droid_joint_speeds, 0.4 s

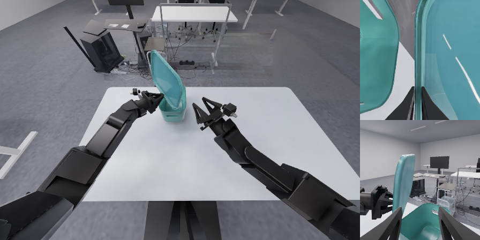R joints -4 31 45 -121 -22 -16 -2, 467 -50 330, 79 58 20, 59 -80 -2, 47. L joints 12 -28 -23 99 111 15 -23, 581 119 246, 69 -71 -16, 3 -19 98, 8. Torso joints 14. Base. Camera 218 25 630, 50 0 -87, 0 -100 0

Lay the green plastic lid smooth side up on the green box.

[-0.02, -0.05, 0.05, 0.04, 0.07, 0.03, -0.10, 0.53, -0.04, 0.37, 0.01, -0.08, 0.01, -0.20, 0.19, 1.00, 0.000, 0.000, 0.000, 0.000]
